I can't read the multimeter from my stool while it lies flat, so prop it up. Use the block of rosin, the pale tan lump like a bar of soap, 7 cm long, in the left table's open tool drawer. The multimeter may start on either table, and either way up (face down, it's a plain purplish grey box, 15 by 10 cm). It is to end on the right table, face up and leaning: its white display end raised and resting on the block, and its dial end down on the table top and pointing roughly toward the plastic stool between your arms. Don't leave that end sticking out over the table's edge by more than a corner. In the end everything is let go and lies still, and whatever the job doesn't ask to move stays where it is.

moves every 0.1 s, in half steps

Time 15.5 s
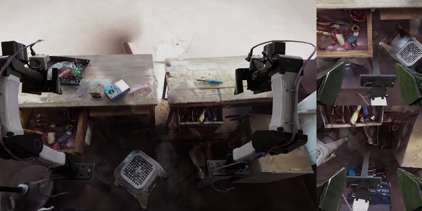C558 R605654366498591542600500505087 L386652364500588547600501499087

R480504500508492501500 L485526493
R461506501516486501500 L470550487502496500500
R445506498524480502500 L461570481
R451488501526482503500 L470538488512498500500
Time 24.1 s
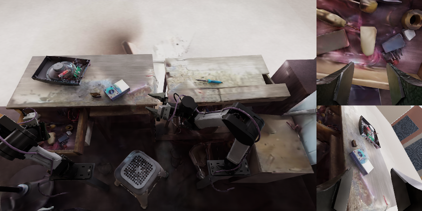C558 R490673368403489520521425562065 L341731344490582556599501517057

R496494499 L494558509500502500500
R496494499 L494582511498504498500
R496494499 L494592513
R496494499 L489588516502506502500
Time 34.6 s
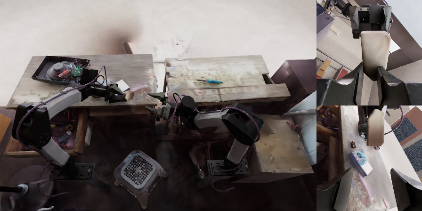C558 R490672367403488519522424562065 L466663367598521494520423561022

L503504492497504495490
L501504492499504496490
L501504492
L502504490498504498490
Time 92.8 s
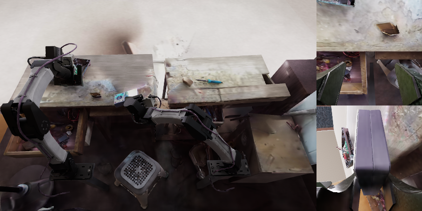C558 R462704392472539587528591468033 L391682401499585553600501500086

R557396543517478521490 L495486515508500501500
R553402534517476519490 L496488513508500499500
R549404531517474519490 L498488514508500499500
R551406531517474519490 L498488512506500499500
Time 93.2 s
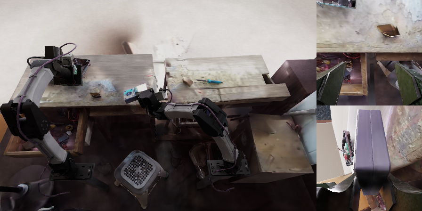C558 R476701397465540585532590471033 L390682401499584554600501500086

R553404534519472520490 L498490510
R555404534519472520490 L498490510
R555406532521472518490 L498490510
R554408530521470518490 L498490510
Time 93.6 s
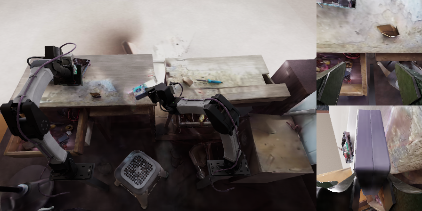C558 R490699403458540581535590473033 L390682401499584554600500500086

R552410528522470516490 L498490510
R552412528522468516490 L498490510
R554416528523468516490 L498490510
R554418526523468516490 L499490508
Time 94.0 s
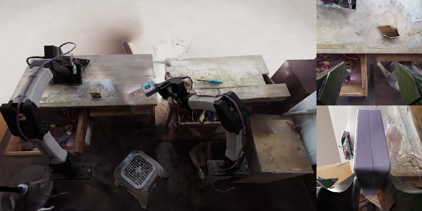C558 R504697408451540578537590476033 L390681402499583555600500500086

R555422524524468514490 L499494506
R553424524524466512490
R553424522526464513490
R555428522526464513490
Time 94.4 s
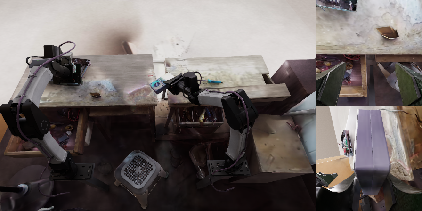C558 R517696414445540573538590480033 L390681402500583556600500500086

R556432518527464511490
R556436518525464508490
R556440516525462508490
R556446518525462507490
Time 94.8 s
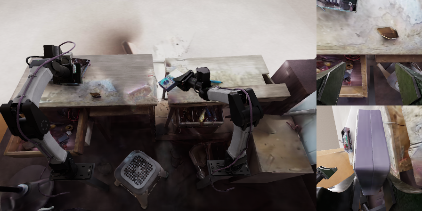C558 R531695418438537569539591486033 L390680402499583556600500500086

R557450520523462506490
R557458524522462504490
R552472526520462503490
R545492520514464502490
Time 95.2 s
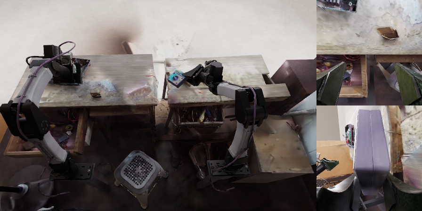C558 R544689423431531565540592498033 L390680403499583556600500500086

R532510512506468501490
R516524503504472501490
R502526498504474503490
R496526499503478505490
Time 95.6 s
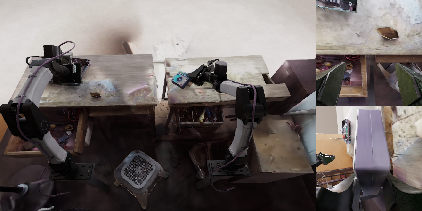C558 R549694424427532560541591501033 L390680403499583556600500500086

R498522502503482505490
R499514506505484505490
R501510508507486505490
R501508508507486505490
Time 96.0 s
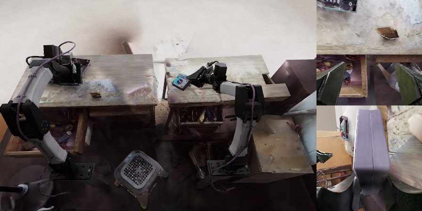C558 R550697424426534558542591501033 L390680403499583556600500500086

R500510510509486506490
R500508510509486506490
R498500510511486506490
R496492509511486506490
